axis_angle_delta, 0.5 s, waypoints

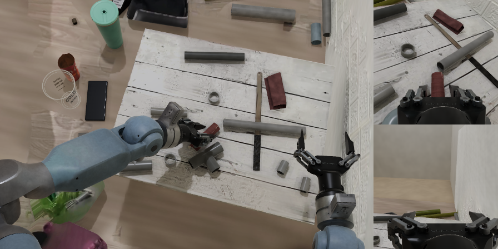R 536 -207 244, 95 16 -26, 16 -99 0, 104. L 538 66 25, 40 -50 -77, -53 -81 24, 45. Camera 124 35 1311, 31 7 -95, 23 -97 0

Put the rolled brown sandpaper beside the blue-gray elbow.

left position: -1.9 3.9 8.0; rotation: -0.59 -0.65 0.48 0.5; gripper: 6.0
